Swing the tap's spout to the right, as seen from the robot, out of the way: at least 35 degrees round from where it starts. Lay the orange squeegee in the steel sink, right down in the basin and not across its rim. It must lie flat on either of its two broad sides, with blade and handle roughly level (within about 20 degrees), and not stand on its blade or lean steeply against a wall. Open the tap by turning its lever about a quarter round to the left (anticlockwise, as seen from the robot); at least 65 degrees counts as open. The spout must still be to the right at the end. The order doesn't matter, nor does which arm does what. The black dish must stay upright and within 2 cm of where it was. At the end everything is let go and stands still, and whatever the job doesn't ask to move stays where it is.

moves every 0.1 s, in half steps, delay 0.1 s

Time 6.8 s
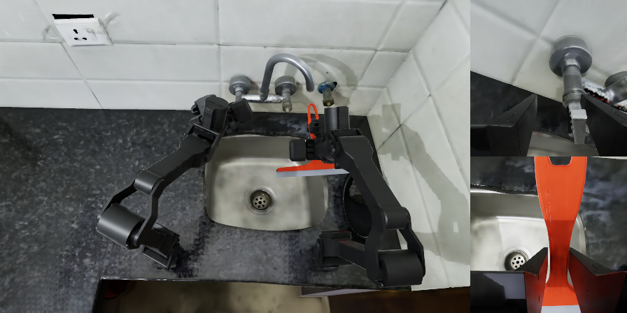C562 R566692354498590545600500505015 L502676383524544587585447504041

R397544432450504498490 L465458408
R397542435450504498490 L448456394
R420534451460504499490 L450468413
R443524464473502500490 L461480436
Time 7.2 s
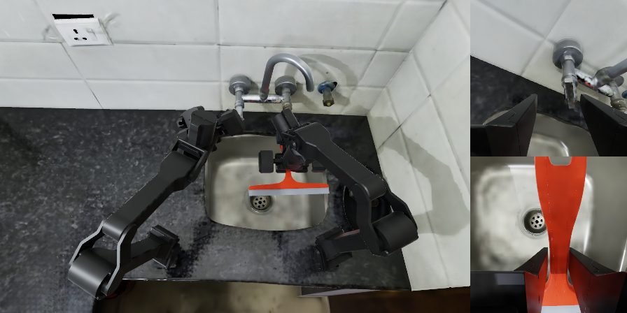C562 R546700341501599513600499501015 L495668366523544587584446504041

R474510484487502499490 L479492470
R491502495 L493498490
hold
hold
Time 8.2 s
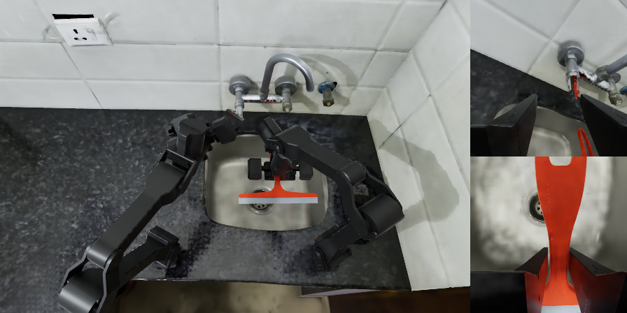C562 R541711337502600504600498500015 L491666360523544587584446505041

R499632499
R500634497
R500634497
R499632499
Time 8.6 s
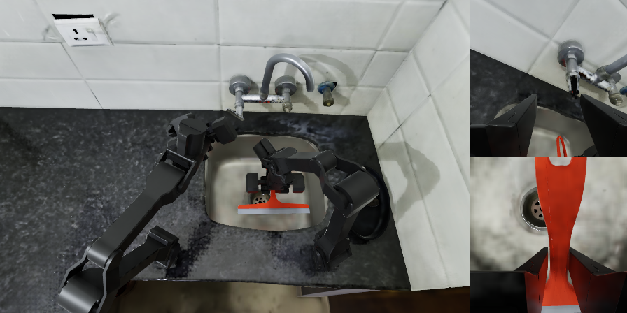C562 R541737337502600504600498500015 L491666360523544587584446505041

R499620499
R500608500
R501578499
R500554500
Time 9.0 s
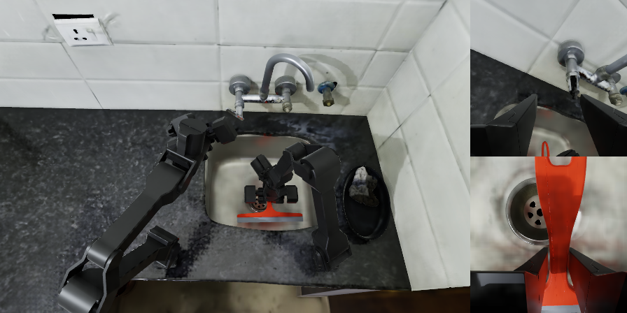C562 R541760336502600504600498500015 L491666360523544587584446505041

R500538500
R501536499
R500520503
R500506503
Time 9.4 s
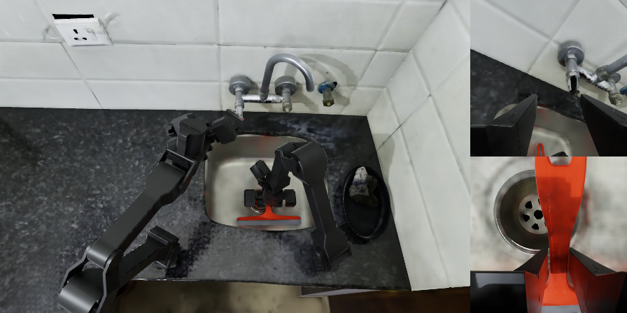C562 R541767336502600504600498500015 L491666360523544587584446505041

R500500500
hold
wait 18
R501500499500500500538
R501500499500500500538
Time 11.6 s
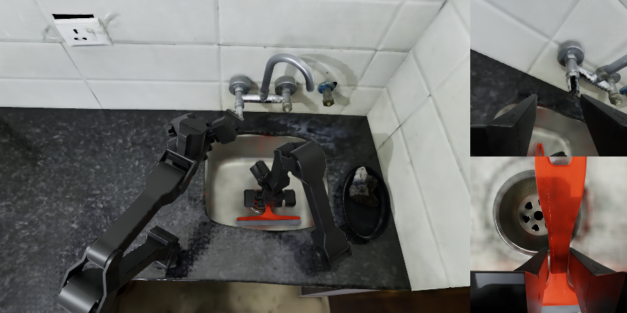C562 R541768336502600504600498500021 L491666360523544587584446505041

R500500500500500500531
R499500501501500501509
hold
hold
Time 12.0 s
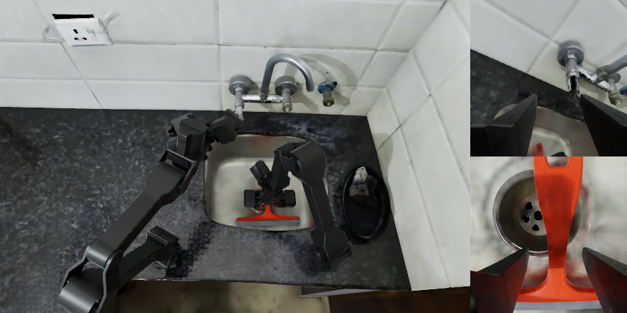C562 R541768336501600504600499500052 L491666360523544587584446505041

hold
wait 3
R500466500
R501430499
R501392499
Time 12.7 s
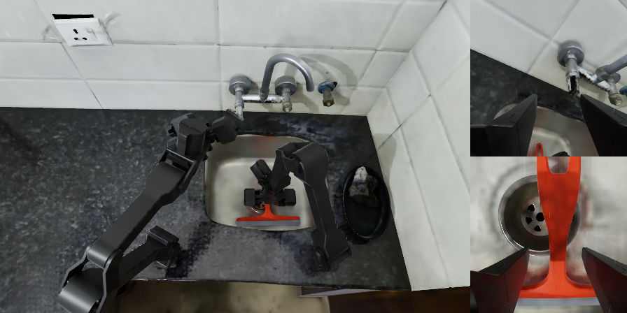C562 R541764336501600505600499500052 L491666360523544587584446505041

R501370499
R500358500
R499358499
R499360499
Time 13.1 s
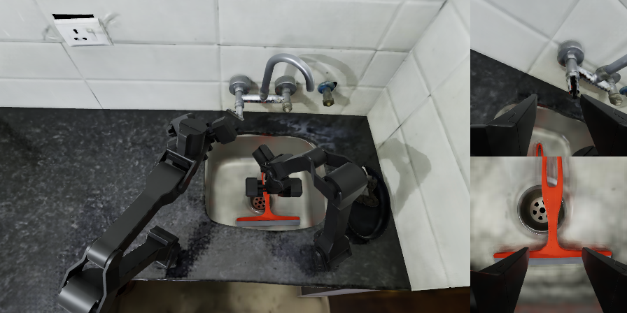C562 R541738336501600505600499500052 L491666360523544587584446505041

R501362499
R500394500
R500424500
R500464500
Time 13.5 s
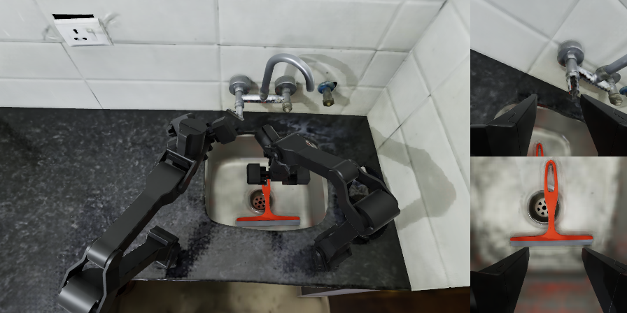C562 R541714337501600505600499500052 L491666360523544587584446505041

R500486500
hold
hold
hold
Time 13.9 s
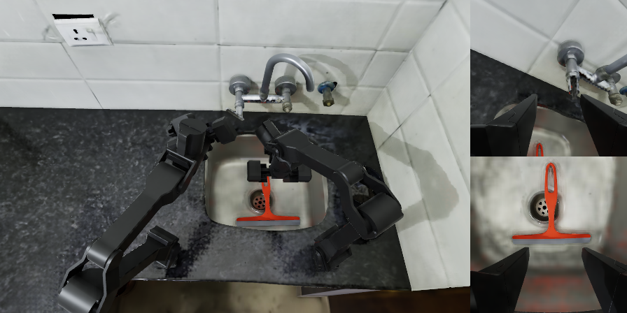C562 R541711337501600505600499500052 L491666360523544587584446505041

hold
hold
hold
hold
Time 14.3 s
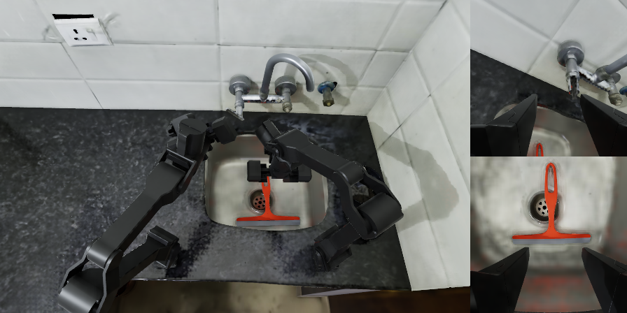C562 R541711337501600505600499500052 L491666360523544587584446505041

hold
hold
hold
hold
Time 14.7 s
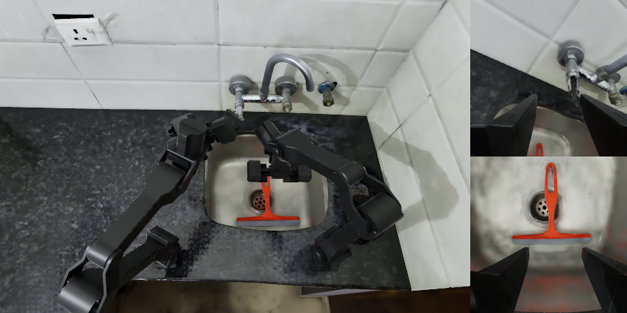C562 R541711337501600505600499500052 L491666360523544587584446505041

hold
hold
hold
hold
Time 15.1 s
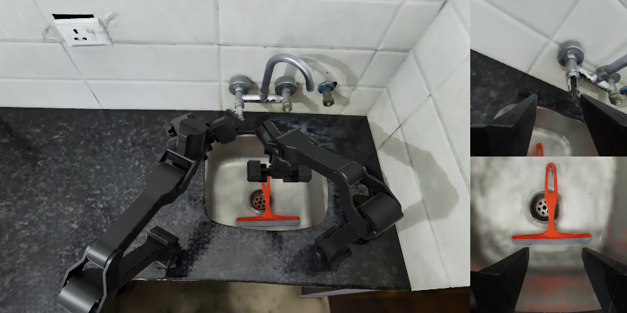C562 R541711337501600505600499500052 L491666360523544587584446505041

done
